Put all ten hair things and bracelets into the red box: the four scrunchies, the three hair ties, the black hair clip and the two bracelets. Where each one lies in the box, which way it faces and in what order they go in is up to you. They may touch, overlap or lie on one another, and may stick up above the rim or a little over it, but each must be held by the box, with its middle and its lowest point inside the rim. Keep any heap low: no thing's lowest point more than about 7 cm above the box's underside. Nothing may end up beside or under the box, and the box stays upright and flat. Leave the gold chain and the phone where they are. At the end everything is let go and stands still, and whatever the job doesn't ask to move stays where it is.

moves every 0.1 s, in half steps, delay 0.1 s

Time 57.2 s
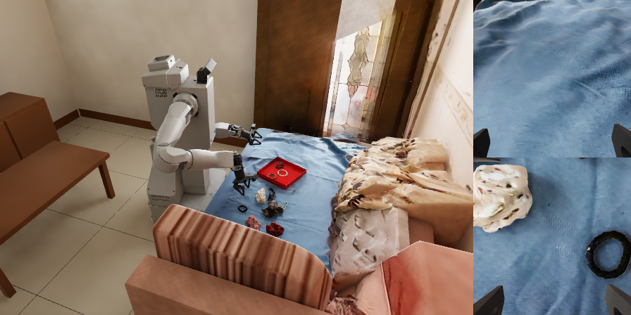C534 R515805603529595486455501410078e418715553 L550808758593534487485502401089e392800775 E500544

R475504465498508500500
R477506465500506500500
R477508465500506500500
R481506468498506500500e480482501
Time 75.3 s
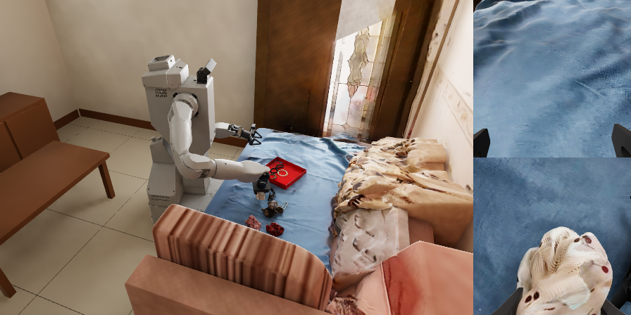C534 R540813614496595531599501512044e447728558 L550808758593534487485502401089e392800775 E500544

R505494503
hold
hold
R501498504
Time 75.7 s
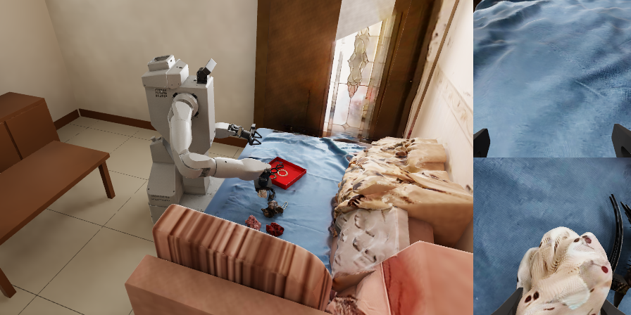C534 R541812615496595531599500511044e447727558 L550808758593534487485502401089e392800775 E500544

R501498504
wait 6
R502484502
R505468505
R523464523
R543466536
R557476549
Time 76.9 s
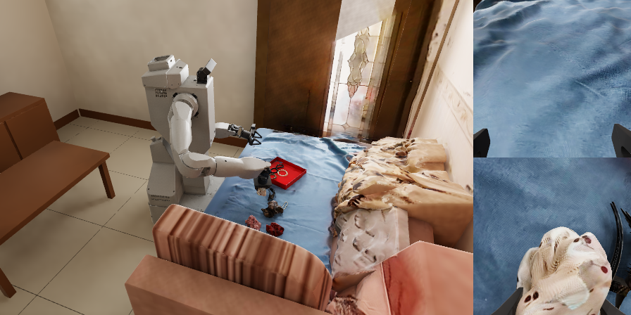C534 R542808617495595531599502510044e450728559 L550808757593534487485502401089e392800775 E500544

R559488560
R559498558
R556500555
R558500556
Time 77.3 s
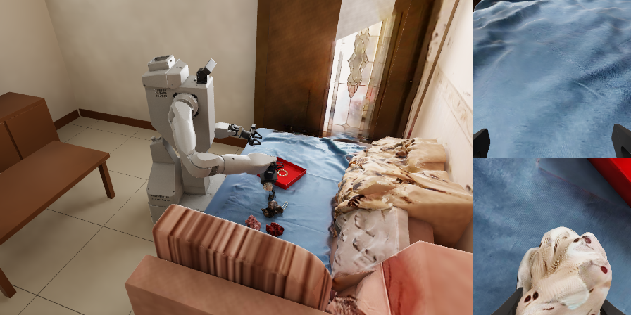C534 R552808627496595531599501511044e460731563 L550808757593534487485502401089e392800775 E500544

R558498556e560530536
R558500556e558530538
R557504559
R546514556
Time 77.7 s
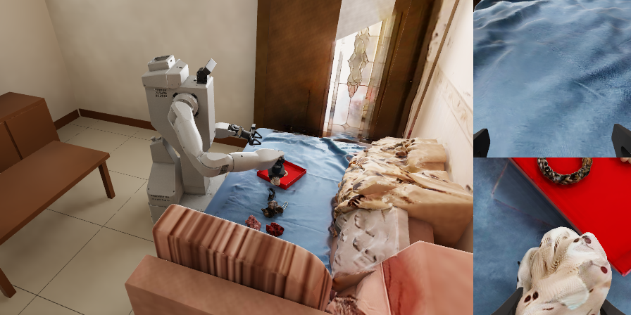C534 R564806637498595532599499510044e471735570 L550808757593534487485502401089e392800775 E500544

R548510556
R554504557
R556504557
R556500557
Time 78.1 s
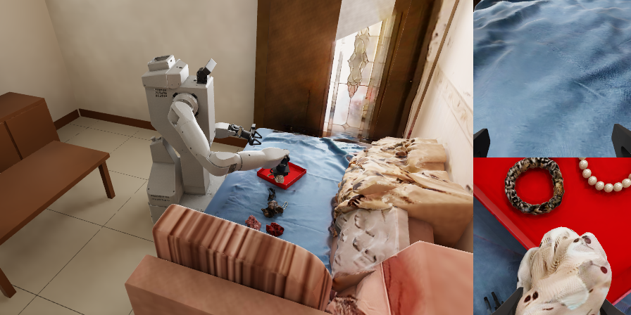C534 R572809648496595532599501511044e482738578 L550808757593534487485502401089e392800775 E500544

R558500556
R556500555
R556500557e550520558
R556500557e549520560
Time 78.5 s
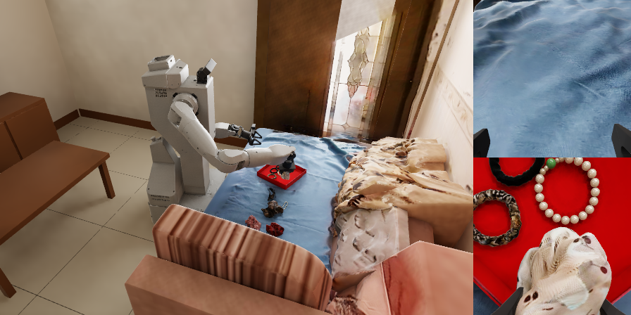C534 R583810657496595531599501511044e492740588 L550808757593534487485502401089e392800775 E500544

R555504561
R551512560
R550514558
R547522558
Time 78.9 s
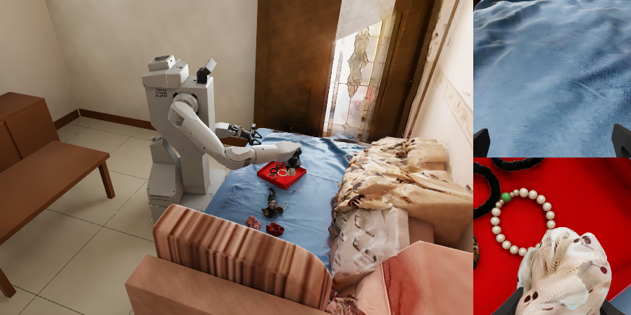C534 R593811667496595531599501510043e500743599 L550808757593534487485502401089e392800775 E500544

R543528559
R529532546
R515536534
R505528520
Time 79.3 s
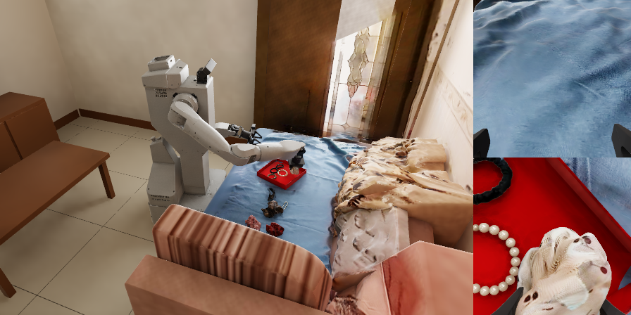C534 R599815677496595532599500511043e506745609 L550808757593534487485502401089e392800775 E500544

R501526508
R500518500500500500528
R502510498500500500528
R500504498500500500519
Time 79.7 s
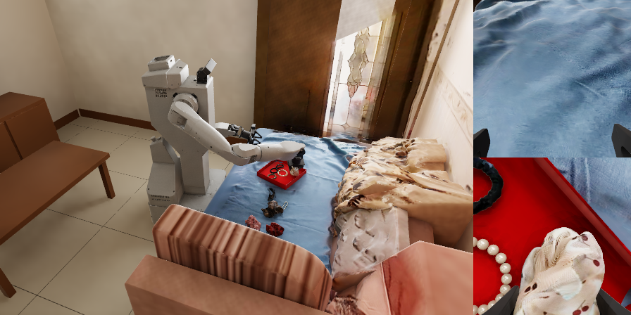C534 R599819678496595532599500511068e507747611 L550808757593534487485502401089e392800775 E500544

R500500500
R501492496
R501484492
R502470488
R502460484
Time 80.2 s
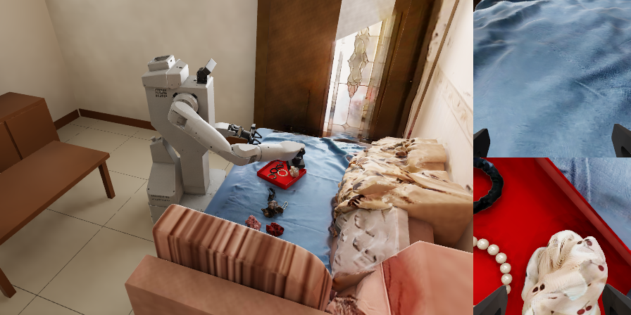C534 R598818678495595531599501512070e506746610 L550808757593534487485502401089e392800775 E500544

R500452468
R498444458
R498462468e486494474
R502484482e492502489
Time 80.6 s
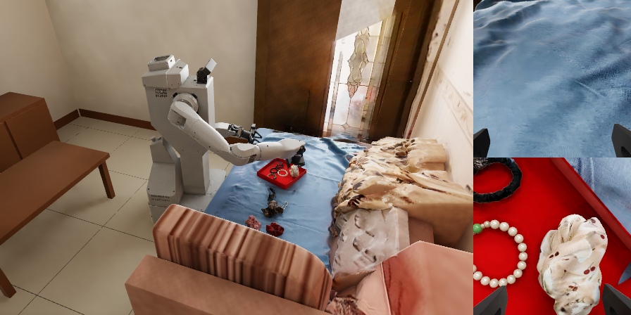C534 R598809671496595531599501511070e505743606 L550808757593534487485502401089e392800775 E500544

R501500496
R492512503
R496508503
hold
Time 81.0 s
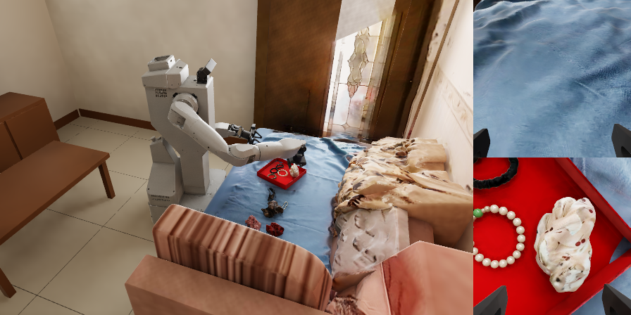C534 R599808670497595531599500510070e504743604 L550808757593534487485502401089e392800775 E500544

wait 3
R493494491
R483486478500502500500
R470486458500504500500
R464492430500508500500
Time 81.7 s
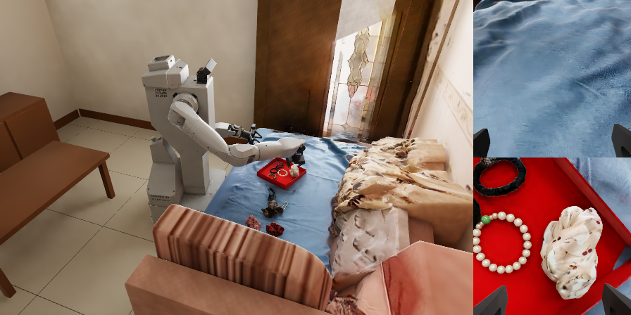C534 R595806671497595532599500512070e502743601 L550808758593534487485502401089e392800775 E500544

R461498421500510500500
R457502421498510502500
R458502425498510500500
R457498433500508500500
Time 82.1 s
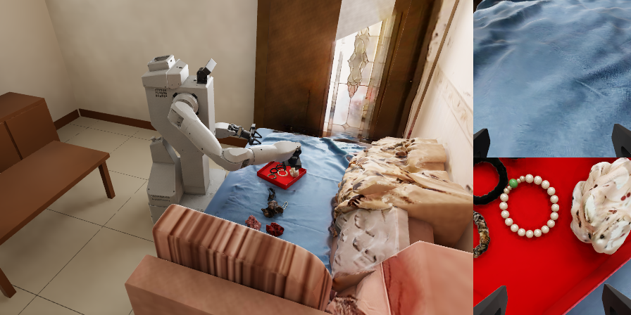C534 R588806657497595531600501506070e494742590 L550808758593534487486502401089e391800775 E500544

R457498433500508500500
R458500429500510500500
R458500429500510500500e441504453
R458500431500510500500e442504455
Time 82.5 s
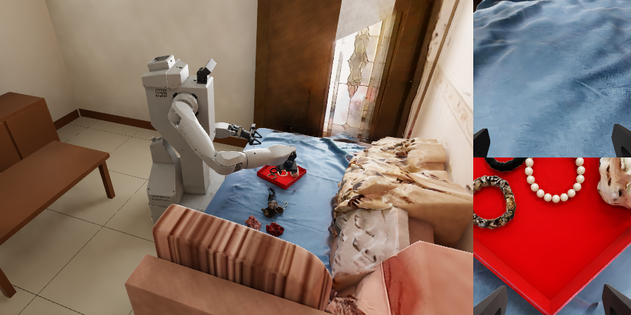C534 R580805646500595533600500501070e484741581 L550808758593534487486502401089e391800775 E500544

R454506429498510502500
R452506430498508502500
R454502431498508502500
R456500431498510500500
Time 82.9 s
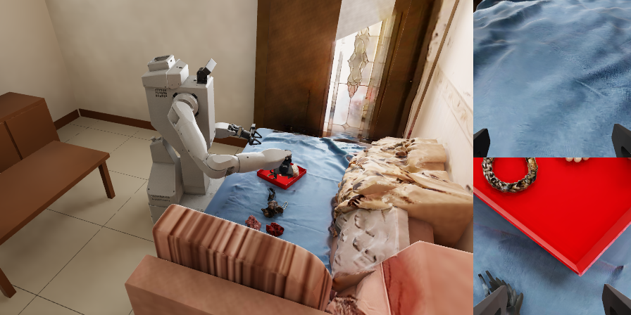C534 R572805634500595532600501496070e473740573 L550808758593534487486502401089e391800775 E500544

R458498431500510500500
R458498431500508500500
R473502451
R475502461500504500500
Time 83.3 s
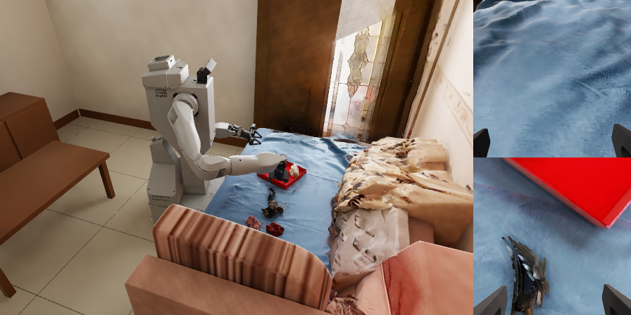C534 R565805622502595531599501490071e464737567 L550808758593534487486502401089e391800775 E500544

R477500463500504500500
R473500467500504500500
R482502468
R484504472
